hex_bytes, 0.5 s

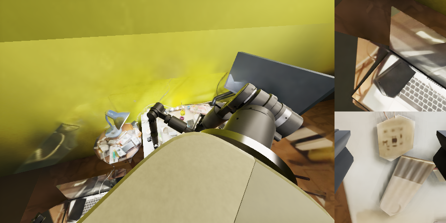R -82 807 417, 1 100 -1, -18 1 98, 56. L -674 778 -7, -56 68 48, 66 0 75, 78. Base. Head -49 46. Camera 876, 0 72 70, 100 0 0

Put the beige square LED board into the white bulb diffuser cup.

7FF83F9247DC80A7D143A800800800800800800000800800800800800
